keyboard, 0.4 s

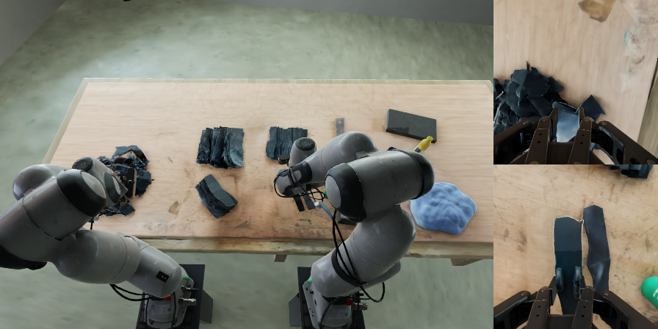R 199 1124 567, 2 100 0, 98 -2 22, 35. L -537 1084 525, 0 99 17, 7 17 -98, 34. Camera 1178, -1 85 53, 100 1 0

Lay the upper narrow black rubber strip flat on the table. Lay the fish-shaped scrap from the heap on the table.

R> a46 f2 s34 e10 j1 x35 L> d56 f3 w1 q1 x34
